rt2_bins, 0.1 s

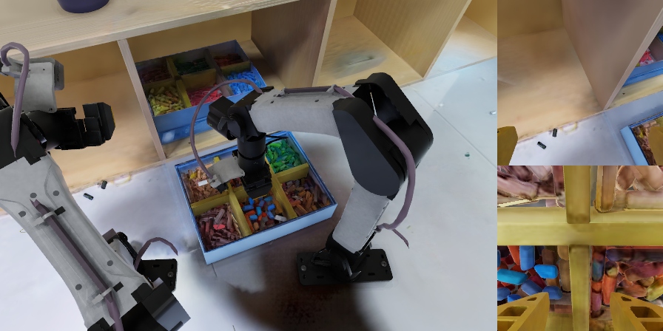R 193 -39 64, -1 -1 -100, 94 33 -2, 44. L 189 271 309, 83 -2 -56, 0 -100 4, 94. Camera -207 -5 710, 57 -4 -82, -5 -100 1

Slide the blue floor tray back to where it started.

0 128 128 128 128 128 128 136 128 128 128 128 128 128 0
